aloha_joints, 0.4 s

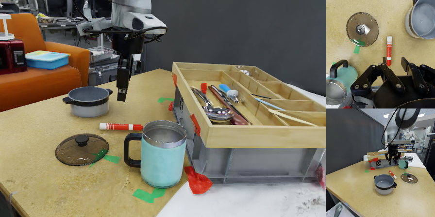R joints -4 28 16 -117 -4 140 48, 566 124 113, -8 6 -100, 59 80 1, 44. Camera 276 -358 344, 61 67 -43, 76 -64 8
[-0.075, 0.482, 0.273, -2.046, -0.075, 2.447, 0.840, 0.50]

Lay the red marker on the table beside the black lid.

done
